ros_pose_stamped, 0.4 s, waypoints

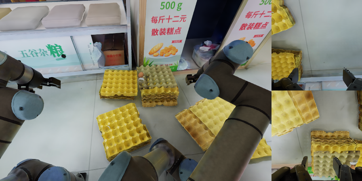R 374 -380 425, 47 0 -88, -1 100 0, 54. L 379 360 428, 47 -1 -88, 0 100 -1, 87. Camera -110 -49 920, 67 -3 -74, -5 -100 0
right_pose: {position: {x: 0.3738, y: -0.3801, z: 0.4254}, orientation: {x: -0.003, y: 0.971, z: -0.002, w: 0.240}}
right_gripper: {position: 0.0538}
left_pose: {position: {x: 0.3790, y: 0.3603, z: 0.4282}, orientation: {x: -0.001, y: 0.970, z: -0.006, w: 0.242}}
left_gripper: {position: 0.0873}

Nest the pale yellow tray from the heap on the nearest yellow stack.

right_pose: {position: {x: 0.3794, y: -0.5074, z: 0.3514}, orientation: {x: 0.131, y: 0.986, z: -0.070, w: 0.079}}
right_gripper: {position: 0.0479}
